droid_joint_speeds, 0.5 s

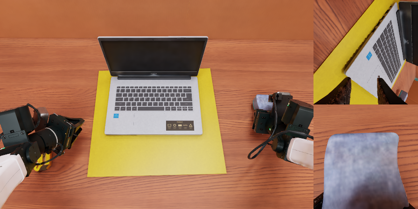R joints -17 102 37 21 -9 -8, 396 -348 40, 73 -7 -68, -10 -100 -1, 53. L joints 15 79 34 -9 35 -53, 325 240 101, 63 -42 -66, 55 -35 76, 30. Camera 52 1 753, 47 1 -88, 1 -100 -1

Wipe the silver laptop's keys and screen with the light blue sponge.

[-0.01, 0.00, 0.00, 0.00, -0.01, 0.01, 0.55, 0.00, 0.00, 0.00, 0.00, 0.00, 0.00, 0.69]
